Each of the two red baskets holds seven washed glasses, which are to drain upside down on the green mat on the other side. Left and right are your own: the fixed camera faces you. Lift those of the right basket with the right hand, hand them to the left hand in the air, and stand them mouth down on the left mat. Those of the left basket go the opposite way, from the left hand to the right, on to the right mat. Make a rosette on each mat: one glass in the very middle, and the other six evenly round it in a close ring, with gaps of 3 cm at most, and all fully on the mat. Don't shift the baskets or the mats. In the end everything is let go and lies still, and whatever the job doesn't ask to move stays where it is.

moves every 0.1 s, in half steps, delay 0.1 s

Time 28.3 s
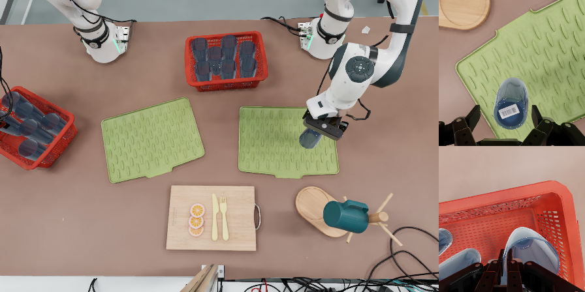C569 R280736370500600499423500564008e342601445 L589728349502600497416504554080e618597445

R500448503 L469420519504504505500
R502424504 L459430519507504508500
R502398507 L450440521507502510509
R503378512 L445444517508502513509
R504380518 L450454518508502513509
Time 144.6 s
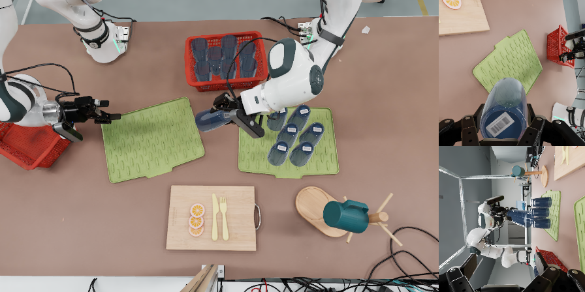C569 R412696360600496499504600501090e357605434 L497701352433573511433434534066e605604433

L629522527492510450490
L629520527492510450490
L629520527492510450490
L629524527491510448490
L627528526491510448490
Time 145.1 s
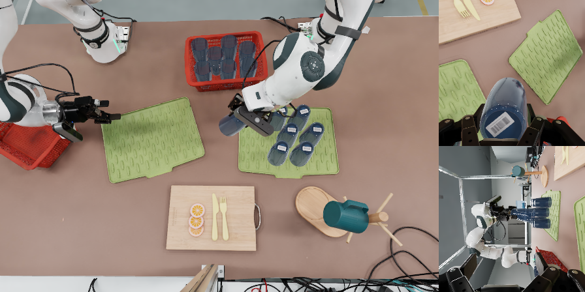C569 R412696360600496499504600501090e357605434 L515706351459591508421460546066e606602436

L624536527491508448490
L622544527491508448490
L613554528493506452490
L606562528494506458490
L592574527498502469490
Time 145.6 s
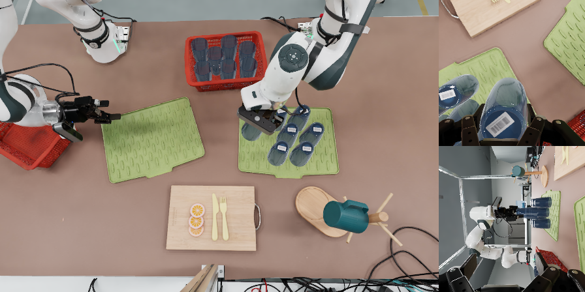C569 R412696360600496499504600501090e357605434 L530714350488599501417490555066e606602437

L578578525501500478490
L560566519502498487490
L551560515502496491490
L545552513500496493490
L544546515499494494490
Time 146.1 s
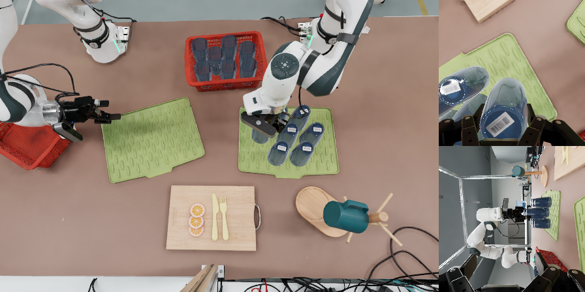C569 R412696360600496499504600501090e357605434 L538726352498600500418498558066e605603435

L541540515501494496490
L540532517501494496490
L540526517501496496490
L540524517502496494490
L540524517502496494490
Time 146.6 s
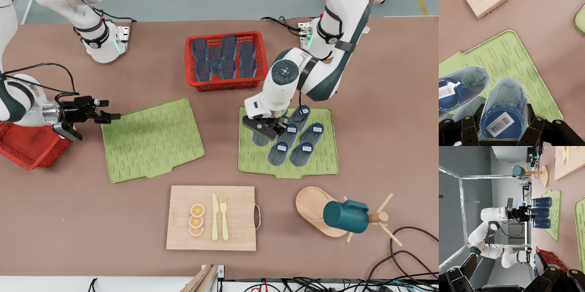C569 R412696360600496499504600500090e357605434 L539732352498600500418498557066e604604433

L540524517502496494490
L538526516501496496490
L538520516501494496490
L537514517501494496490
L535510516501496496490
